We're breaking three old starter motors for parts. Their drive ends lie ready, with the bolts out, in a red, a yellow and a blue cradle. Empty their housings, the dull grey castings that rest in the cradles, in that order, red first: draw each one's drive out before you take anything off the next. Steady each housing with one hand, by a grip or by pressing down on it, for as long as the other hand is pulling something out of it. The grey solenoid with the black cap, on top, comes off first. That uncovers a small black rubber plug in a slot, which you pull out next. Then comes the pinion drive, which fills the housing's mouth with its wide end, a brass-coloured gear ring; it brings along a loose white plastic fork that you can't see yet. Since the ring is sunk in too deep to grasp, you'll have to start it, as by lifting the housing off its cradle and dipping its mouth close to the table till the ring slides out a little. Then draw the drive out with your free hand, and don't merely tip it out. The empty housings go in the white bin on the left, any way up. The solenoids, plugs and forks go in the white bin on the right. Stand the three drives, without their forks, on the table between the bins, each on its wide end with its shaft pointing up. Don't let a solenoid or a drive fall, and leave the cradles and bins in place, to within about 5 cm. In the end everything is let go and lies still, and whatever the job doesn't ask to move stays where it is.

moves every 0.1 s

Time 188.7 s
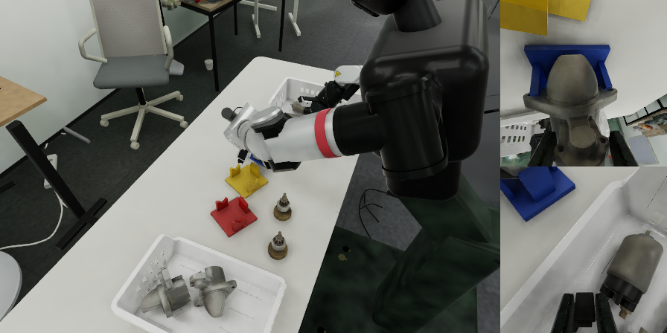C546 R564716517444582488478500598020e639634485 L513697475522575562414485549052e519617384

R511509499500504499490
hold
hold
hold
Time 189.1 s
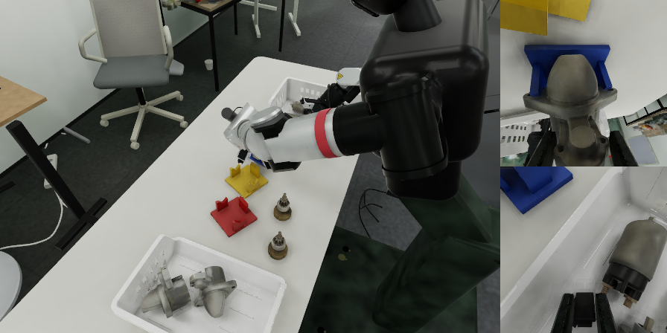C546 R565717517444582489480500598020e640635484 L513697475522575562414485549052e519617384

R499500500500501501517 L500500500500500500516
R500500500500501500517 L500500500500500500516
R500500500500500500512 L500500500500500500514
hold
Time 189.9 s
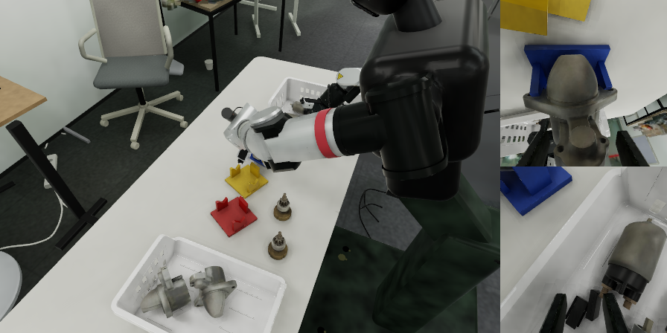C546 R565717517444582489480500598035e640635483 L513697475522575562414485549066e519617384

R501495500 L498491493500498502500
R501492500 L497490489499499504500
R501494501 L497492491499500503500
R501495501 L498492492498499504500
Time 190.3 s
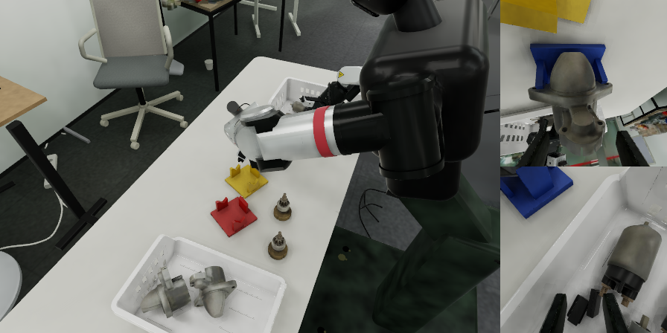C546 R565715517444582489481500598035e641634483 L512692472517576563413482545066e512610379

R500494501 L498492492498497505500
R500494501 L500491492498498506500
R501495501 L499493492498498505500
R501495500 L499493493498500505500
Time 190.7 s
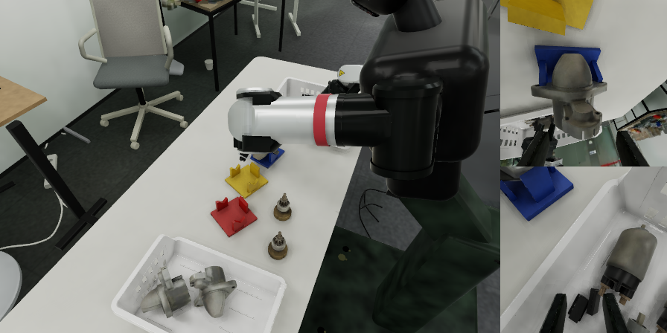C546 R565712517444582489481500598035e642634484 L512689470510578561411478541066e508601380

R501497501 L499496496499500504500
R500496501 L499499498501512510495e499505494
R501494501 L501501498502522516495e499514489
R500493501 L499501499502520515500
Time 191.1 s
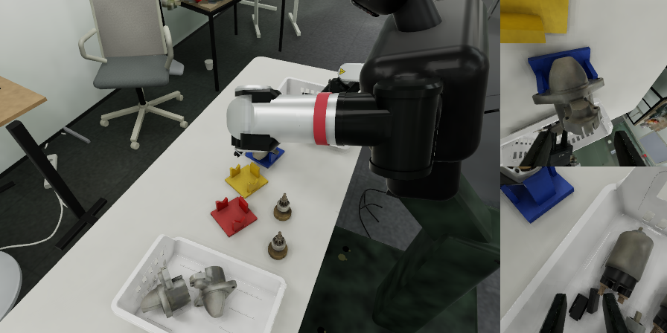C546 R565711517444582489481500598035e643633484 L512688469508579561423466555062e507599379

R501494501 L499501499502517514500
R501494500 L500501500502516513494
R501495500 L501501499501516512494e500507496
R501495501 L501501499501514511500e500508494
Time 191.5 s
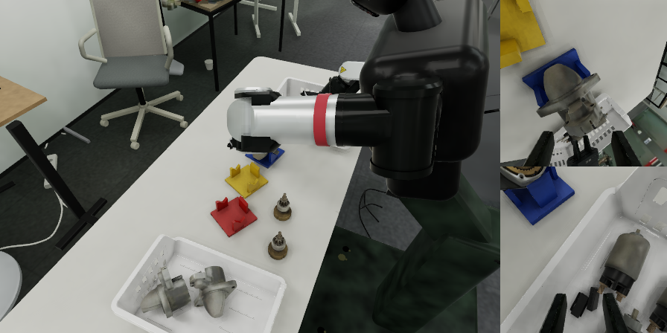C546 R565709517444582489481500598035e644633484 L512688469508579561449451571057e507600379

R500495501 L500501499502512509500
R500496501 L500501499501513510500
R501496501 L500501499501512509500
R501496501 L500501499501513510494
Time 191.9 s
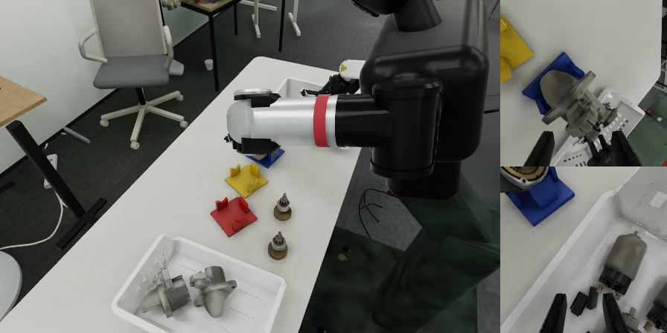C546 R565707517444582489481500598035e645632484 L512688469508579561473443578055e507600378

R501496500 L500501499501513510494
R500495500 L500501500502513510500e501505497
R501495501 L500501500502513510500e501507496
R500495501 L500501499501513510500
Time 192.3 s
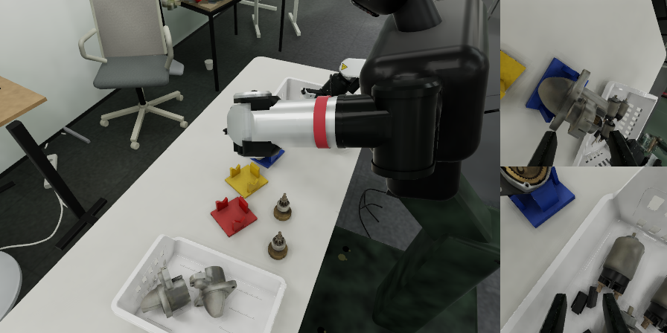C546 R565706517444582489481500598035e646632484 L512688469508579561495439579051e507601378

R501496501 L499501499501513510500
R500497501 L499501499500508506500
R501499501500500500520 L500501499502520516495
R500499500500500500520 L500501499504536528495
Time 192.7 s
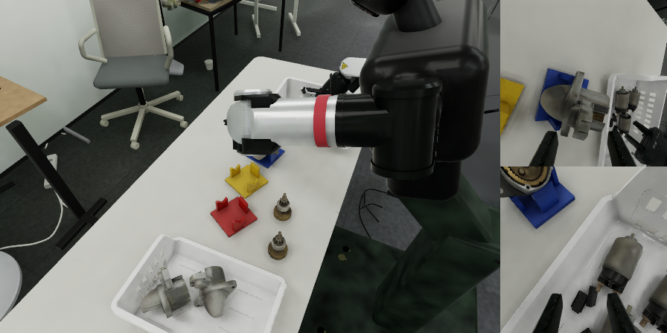C546 R565705517444582489481500598049e646631485 L512688469508579561533440573048e507601378

R500499500500500500510 L501501499502523518500e500501500
L501501499500505504500e500504498
hold
hold
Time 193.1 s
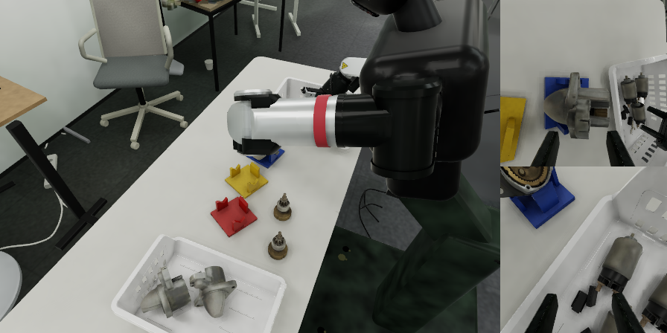C546 R565704517444582489481500598055e646631485 L512688469507579561548444567047e507601379

hold
hold
L501506502
L502510505
L502508505
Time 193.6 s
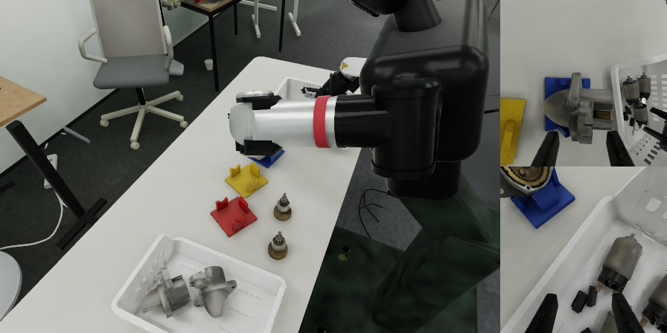C546 R565704517444582489481500598055e646631485 L512690470507579561548444567047e508602379

L502506505
L501506506
L502505504499499500460
L501502502499499500460
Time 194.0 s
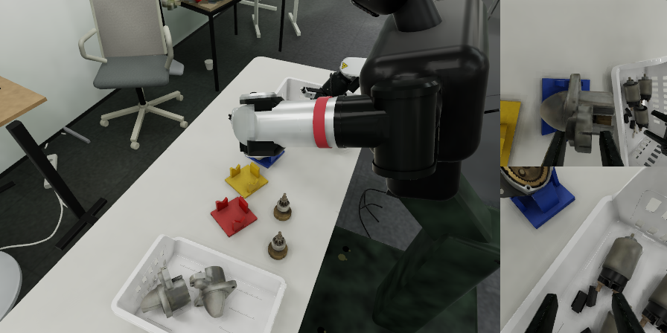C546 R565704517444582489481500598055e646631485 L513692472507579560547444568025e510605381

L500500500500501500469e501504498
L500500500500501500484e500504497
L500501500500499500484
L500500500500500500484
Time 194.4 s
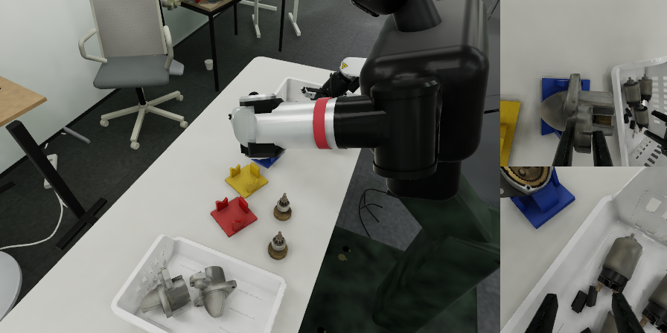C546 R565704517444582489481500598055e646631485 L513692472507579560547444568017e510605381

L500494500
L500488501
L500484503
L499481505
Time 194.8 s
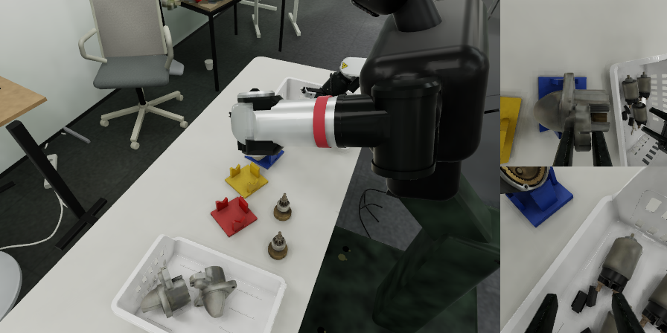C546 R565704517444582489481500598055e646631485 L513690471508580559547445569017e509602381

L499481505
L500479506
L499484506
L499489506
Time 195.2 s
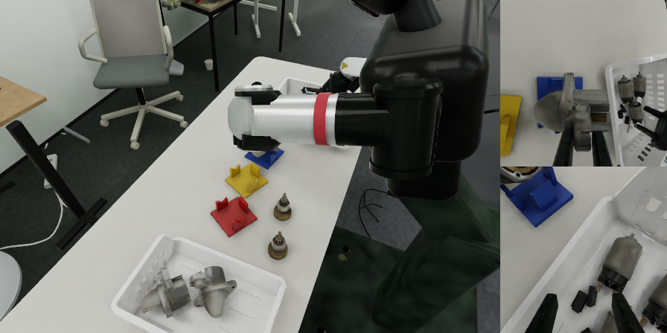C546 R565704517444582489481500598055e646631485 L513685471508580559548445569017e507599380

L499493505
L500493505
L499493505
L500494505
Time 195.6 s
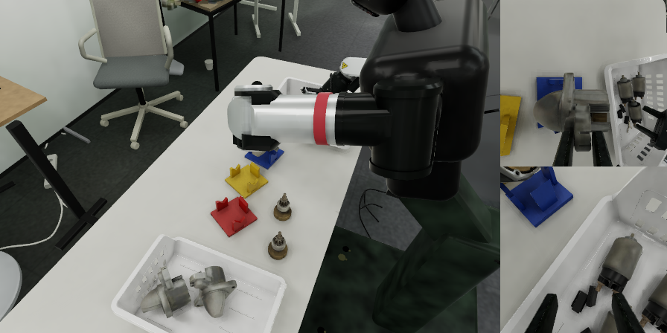C546 R565704517444582489481500598055e646631485 L513684471508580559548445568017e507599380

L500495504
L500497503
L500498502
hold
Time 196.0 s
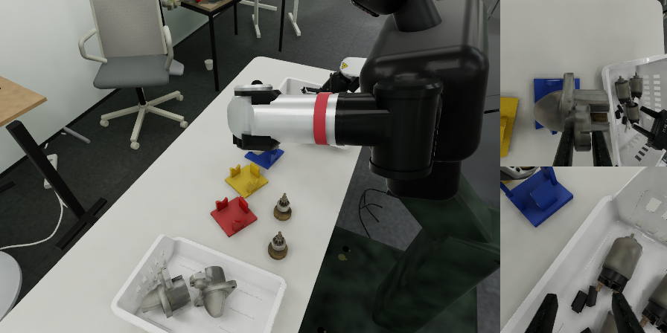C546 R565704517444582489481500598055e646631485 L513683472508580560548444568017e507598380

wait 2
L498496500500500501490e499497500
L494488499498502503490e497491500
L490476497495505506490e495482500
L486463496493507509490e493474499
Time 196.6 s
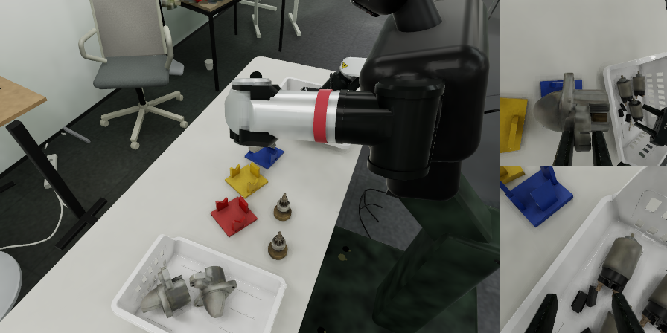C546 R565704517444582489481500598055e646631485 L510677471506583555554451568017e506593380

L485450494492509511490e492467498
L486442490491510512490e493462496
L487437486490512513490e494460494
L490434482489513513490e496460493
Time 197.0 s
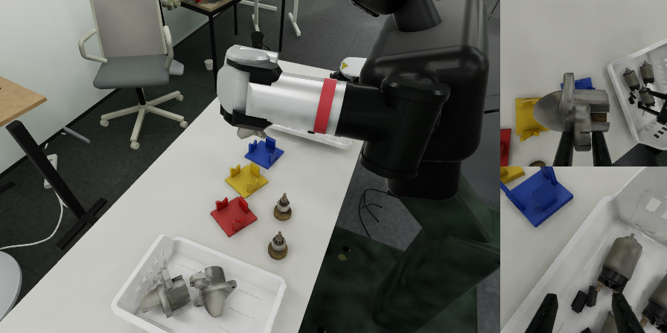C546 R565704517444582489481500598055e646631485 L506654465499591542572472564017e503579378

L492435479490513513490e498461492
L495440478491512513490e500464491
L496449478492510511490e501470491
L497461481493508509490e502477493
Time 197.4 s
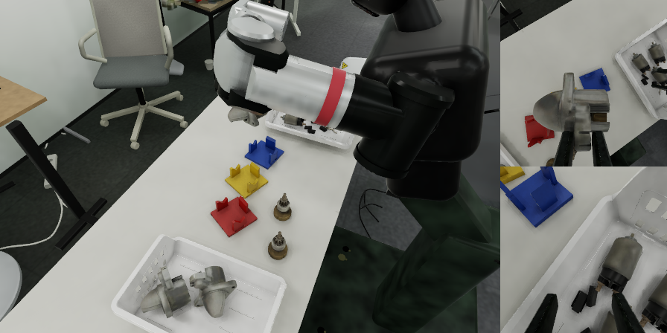C546 R565704517444582489481500598055e646631485 L505633458491594531584490554017e503566375

L497476487496504506490e501486495
L498491494498501502490e500495498
L499499497
L498501498
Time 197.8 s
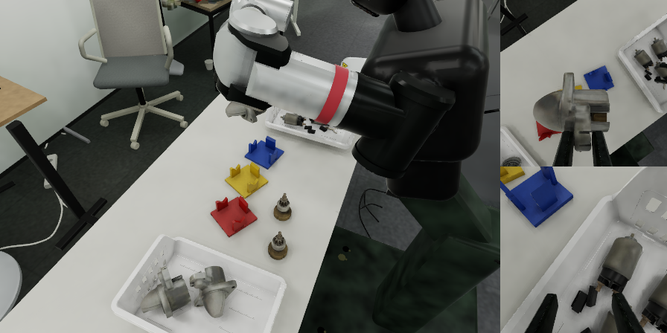C546 R565704517444582489481500598055e646631485 L504627455488595529586495551017e503563374

L498501498
L498501498
L498501498
L499501498
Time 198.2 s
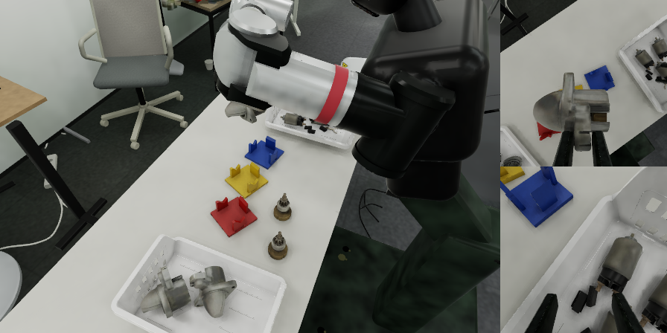C546 R565704517444582489481500598055e646631484 L504627455488595528586496551017e503563374

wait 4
R497499497498501501500e499501500
R487495487492504504500e497502498
R473488474484508508500e495505496
R460481462477511511500e492508494
